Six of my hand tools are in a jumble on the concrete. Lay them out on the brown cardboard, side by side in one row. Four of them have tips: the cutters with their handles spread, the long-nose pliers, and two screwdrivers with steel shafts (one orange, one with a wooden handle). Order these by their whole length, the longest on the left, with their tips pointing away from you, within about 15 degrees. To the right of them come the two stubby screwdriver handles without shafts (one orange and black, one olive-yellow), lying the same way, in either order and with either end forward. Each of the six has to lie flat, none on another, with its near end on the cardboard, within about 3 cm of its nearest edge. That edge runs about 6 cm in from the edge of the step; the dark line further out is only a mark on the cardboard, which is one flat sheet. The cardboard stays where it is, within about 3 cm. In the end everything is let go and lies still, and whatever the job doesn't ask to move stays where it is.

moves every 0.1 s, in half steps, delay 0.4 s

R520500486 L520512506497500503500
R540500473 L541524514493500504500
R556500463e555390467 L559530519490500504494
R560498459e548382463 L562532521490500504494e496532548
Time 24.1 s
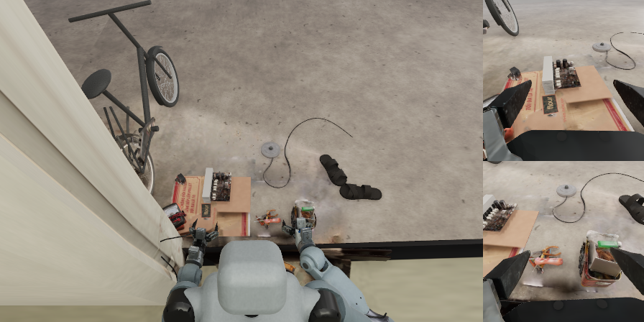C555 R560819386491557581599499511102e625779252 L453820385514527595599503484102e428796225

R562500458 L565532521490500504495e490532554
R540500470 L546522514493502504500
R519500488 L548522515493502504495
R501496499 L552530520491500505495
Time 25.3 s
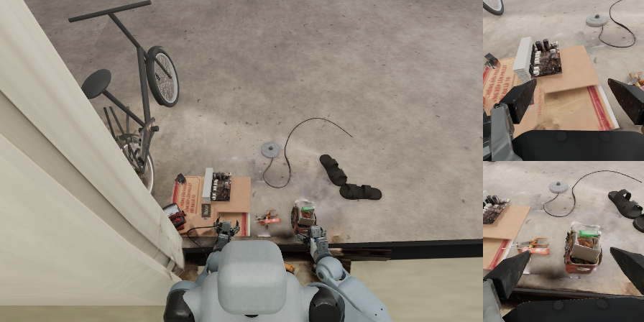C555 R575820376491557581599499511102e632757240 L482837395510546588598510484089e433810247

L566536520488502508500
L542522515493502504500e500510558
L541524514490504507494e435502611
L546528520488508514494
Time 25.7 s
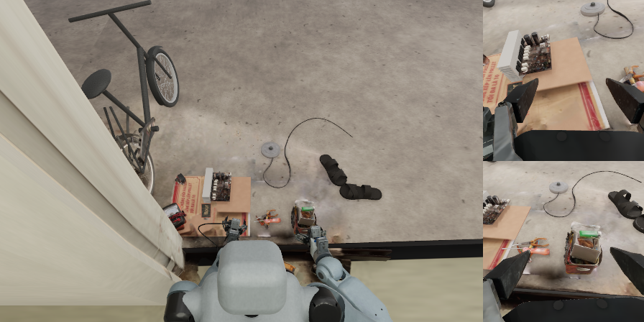C555 R575819376491557581599499511102e632757240 L492843398508553585597514482084e436814258

L566528526490512515500
L542518518494508511500
L542520515490510512495e478472620
L551530515483514517495e479454655
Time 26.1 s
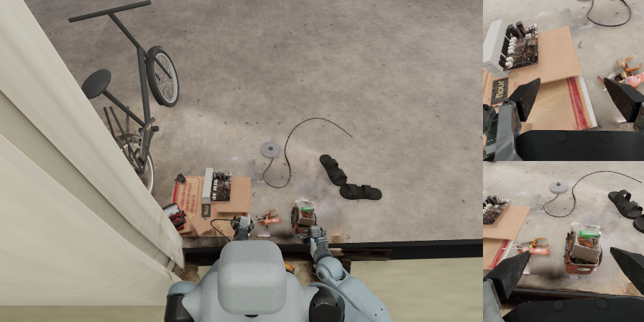C555 R575819376491557581599499511102e632757240 L501849400507560579596516479079e434815275

L542514527491514517500
L540516522488518517494
L548530510480522519495e502420644
L536514524485528522492
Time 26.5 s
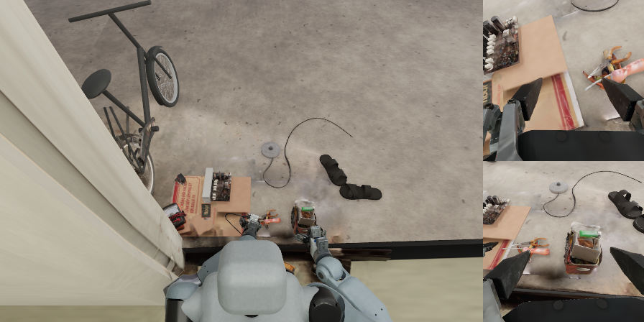C555 R575819376491557581599499511102e632757240 L512855402507569572593521470075e429810302

L531512521485530519495
L524510513485530517493
L518504513488532517495
L512504510488532514493e515372594
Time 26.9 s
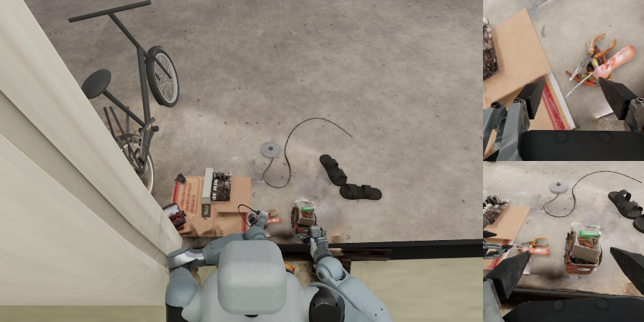C555 R575819376491557581599499511102e632757240 L522860404510578561584527453069e429796328

L508502509488532514495e522374578
L504500513490534512494
L505502509488536511500
L503504509490534510494e533406538
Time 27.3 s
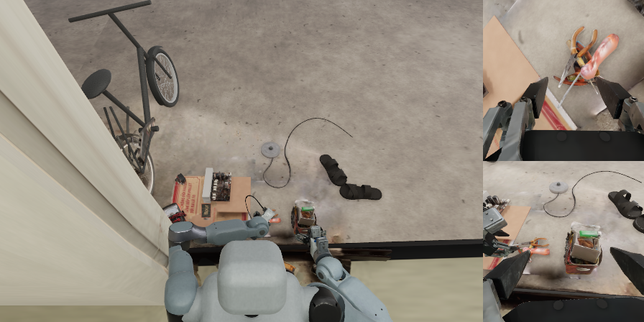C555 R575819376491557581599499511102e632757240 L528863403515587548568526432061e431775348

L505502509491534508500
L504504507491534505494
L504504507491534505500e539434518
L500502508496520504500e538444514
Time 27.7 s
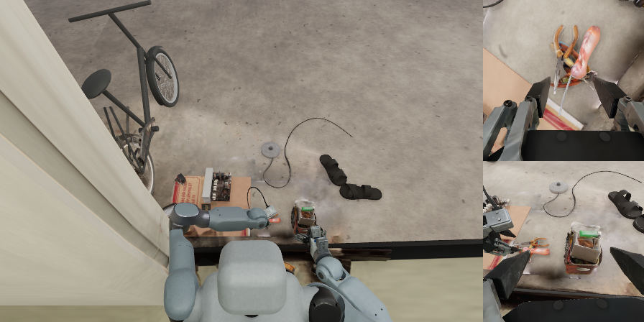C555 R575819376491557581599499511102e632757240 L530864403520592534547522414055e436755359

L501498513497520503500
L506506500490530501500
L504502507496520501500
L497498514
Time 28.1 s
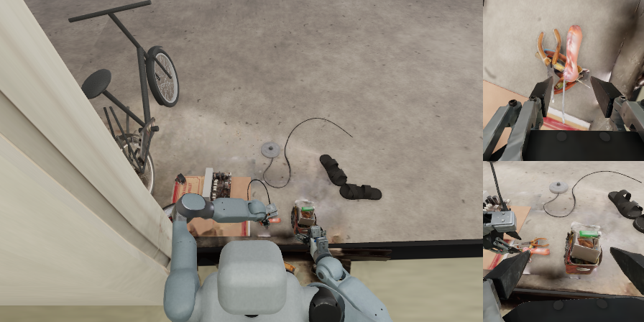C555 R575819376491557581599499511102e632757240 L532865403524594524526518405050e442743363

L498500504
hold
hold
L507512504497498500493
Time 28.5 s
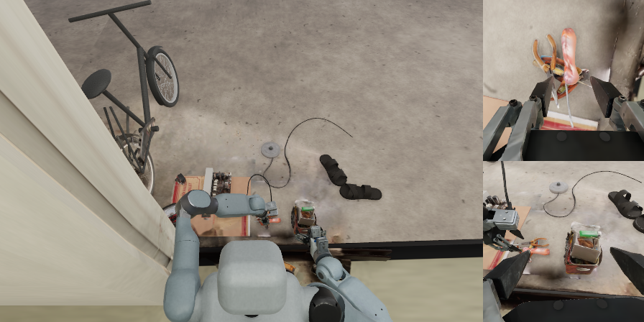C555 R575819376491557581599499511102e632757240 L533866403526595517514514402050e447738364

L517526506494496500493
L522540506492494500491
L524546508490494498495
L517546512494494500500
L508542512
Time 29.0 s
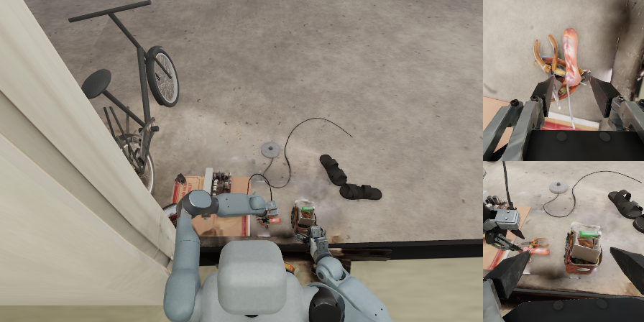C555 R575819376491557581599499511102e632757240 L535868403526595515515512402045e449740364

L507536504
L508530500
L507520499
L504512499
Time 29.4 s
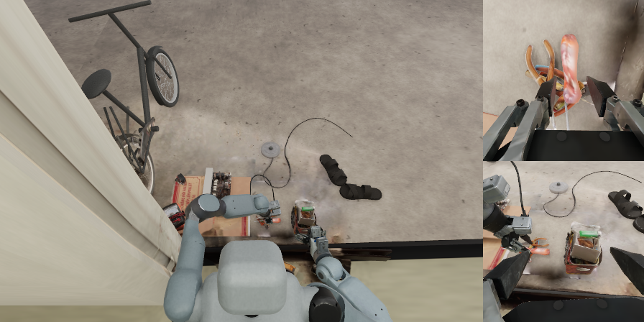C555 R575819376491557581599499511102e632757240 L538876405525596513517508402040e455748363

L503504500499500499460
L501502499499500499460
L500500500500500500471
L499500499500500500475
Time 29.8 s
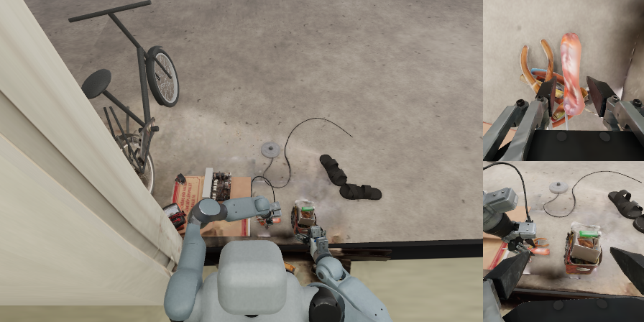C555 R575819376491557581599499511102e632757240 L540881405525596513518508402040e455755361

L500500500500500500475
L500500500500500500475
L500492500
L500484500
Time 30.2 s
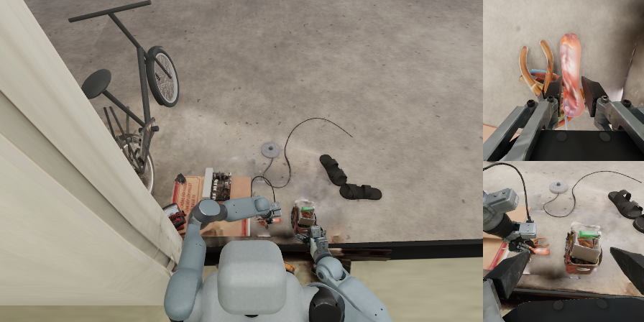C555 R575819376491557581599499511102e632757240 L540881405526596512517508402026e455755361

L500460500
L500442500
L504426502
L504420499
L504448499
L504480499
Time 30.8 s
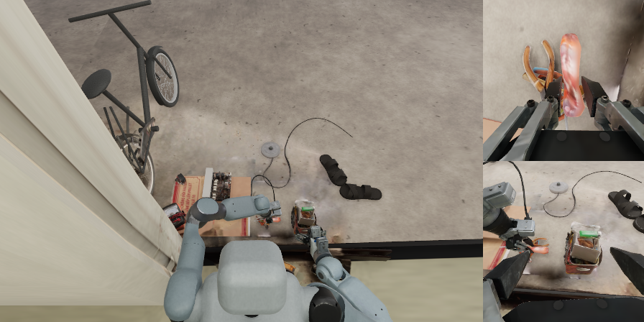C555 R575819376491557581599499511102e632757240 L539874405525596512518508402026e453751362

L500500494
hold
hold
hold
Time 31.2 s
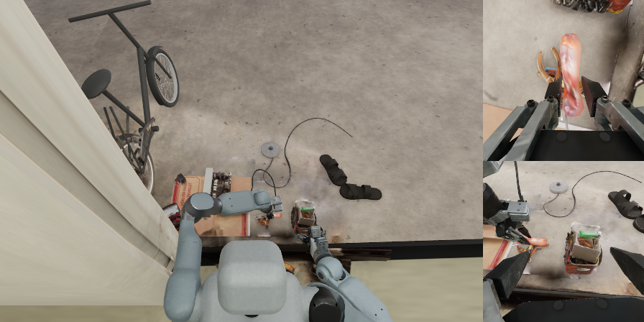C555 R575819376491557581599499511102e632757240 L540864406526596513517508402026e450745363

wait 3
L496502507503502500490e500498500
L487508527510506502490e500496500
L470512553522514506490e501490501
L457516577532520508490e500484503
L447514589539528510490e500478503
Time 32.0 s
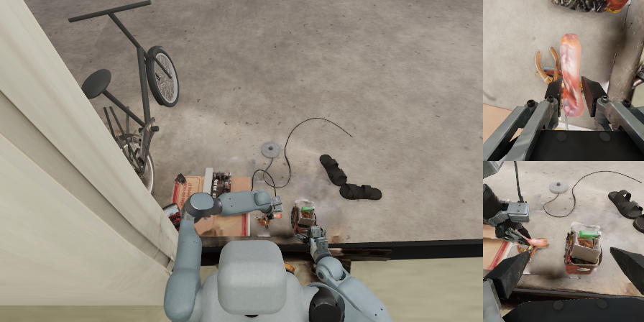C555 R575819376491557581599499511102e632757240 L540864405526596512517508402026e450745363

L439510596545538512490e500474503
L435504592545546515490e500470503
L433502580543554517490e500468503
L426502565538562519490e499466501
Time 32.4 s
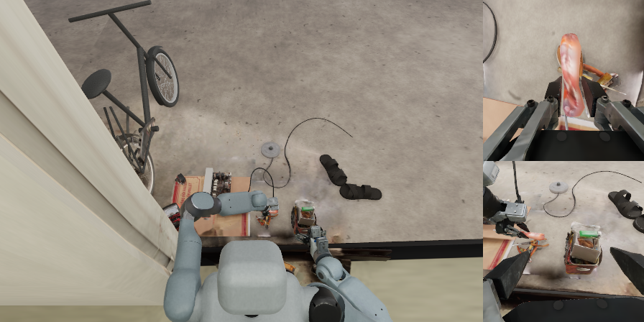C555 R575819376491557581599499511102e632757240 L532867419525592529502530405026e450742364

L417506537529566522490e499464501
L403512514521568525490e499462501
L386518487509570527490e499462501
L364522464498568530490e499462499
